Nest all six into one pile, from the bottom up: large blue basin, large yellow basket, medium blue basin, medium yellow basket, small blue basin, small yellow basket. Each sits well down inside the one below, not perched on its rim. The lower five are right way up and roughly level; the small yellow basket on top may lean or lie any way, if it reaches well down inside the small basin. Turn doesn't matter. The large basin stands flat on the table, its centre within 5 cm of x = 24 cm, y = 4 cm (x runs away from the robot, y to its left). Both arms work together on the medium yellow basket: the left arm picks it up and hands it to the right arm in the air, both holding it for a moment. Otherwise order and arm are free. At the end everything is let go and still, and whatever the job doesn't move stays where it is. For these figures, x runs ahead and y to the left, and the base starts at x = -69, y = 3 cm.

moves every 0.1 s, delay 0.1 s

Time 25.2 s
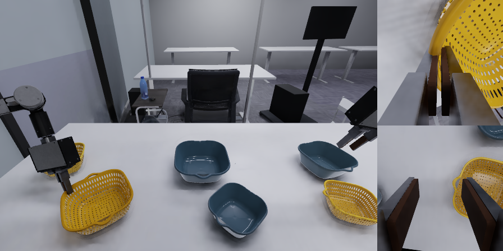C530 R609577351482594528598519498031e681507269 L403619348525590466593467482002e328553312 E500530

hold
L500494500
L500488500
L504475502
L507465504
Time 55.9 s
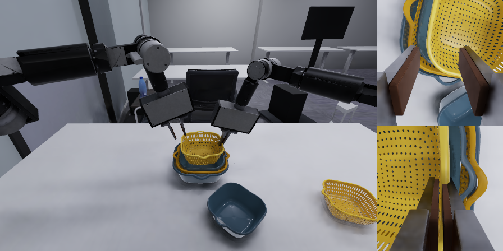C530 R530604391475596515597525501002e614533327 L491583379523595520593472524030e401523324 E500530

R500513499 L488499497
R501513500 L487500497
R501513500 L487499497
R500513500 L487499497
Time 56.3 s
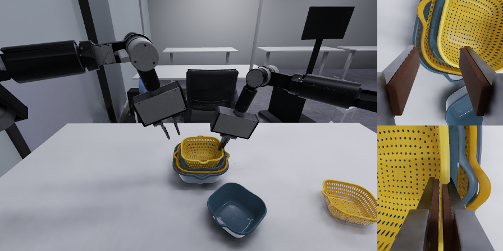C530 R530609391475596515597525501002e615535328 L486583378523595520593473524030e395521324 E500530

R500513500 L487500497
R500509499 L487500497
R500506499 L487500497
R499502500500500501514 L487500497
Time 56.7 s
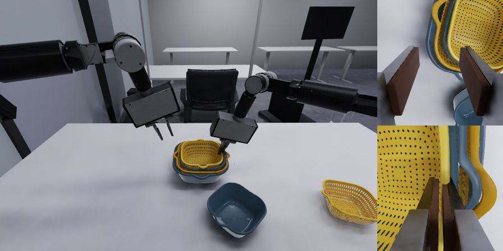C530 R530613391475596515597525501002e616538329 L480583376523595520593473524030e388521324 E500530

R498500500500500501508 L487500497
R498500500500500500505 L487499498
R497499500 L487499498
R500494500 L489496497
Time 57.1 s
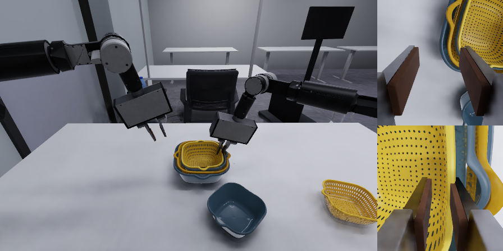C530 R530613391475596515597526501013e616538329 L475583375523595520593472524030e383520323 E500530

R502489500 L491493498
R505478500 L487487497
R508468500 L482481495
R519462498500499500516 L476475494
